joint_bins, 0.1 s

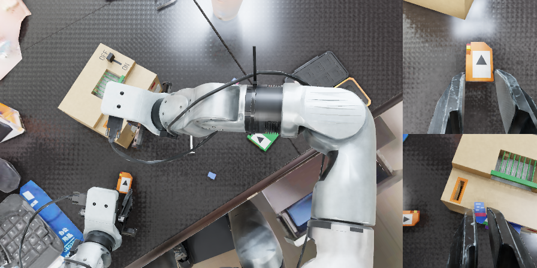R joints -86 -45 79 -2 90 37 -8, 333 19 129, 40 54 -74, 84 -53 6, 9. L joints -22 75 -64 -39 -66 12 34, 221 95 35, 64 -38 -67, -50 -87 2, 25. Camera 142 -47 720, 19 -6 -98, -35 -94 -1

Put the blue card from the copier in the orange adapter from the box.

145 116 129 103 124 117 110 0 112 112 126 141 129 141 116 0
